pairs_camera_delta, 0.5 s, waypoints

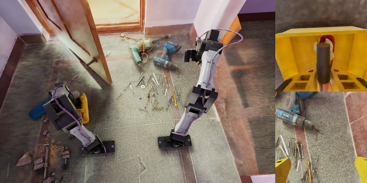R 342 -192 893, 3 -2 100, 100 6 -3, 94. L -391 113 999, 8 46 89, 97 -25 4, 17. Camera 964, -1 -47 -88

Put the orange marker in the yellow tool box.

R: position x=+0 y=+0 z=+0 rotation rx=+0.1 ry=+0.0 rz=+0.0 grip=+1 | L: position x=-1 y=-1 z=-2 rotation rx=-0.1 ry=-0.4 rz=+0.1 grip=-17
